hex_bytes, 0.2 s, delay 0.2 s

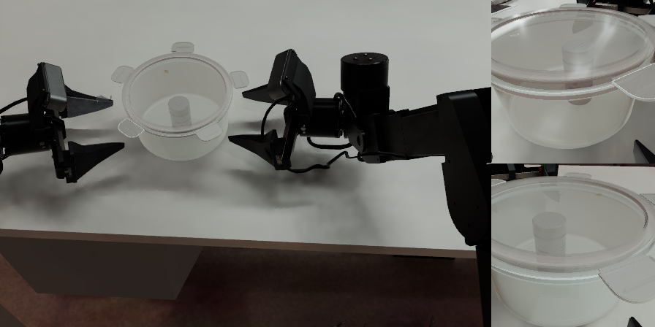R 0 559 495, -95 21 22, 22 1 97, 88. L -205 561 479, 92 21 33, 34 -1 -94, 88. Camera 606, 0 81 59, 100 0 0

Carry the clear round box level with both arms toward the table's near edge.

81381986D85980C7D70008277EE882796800819000
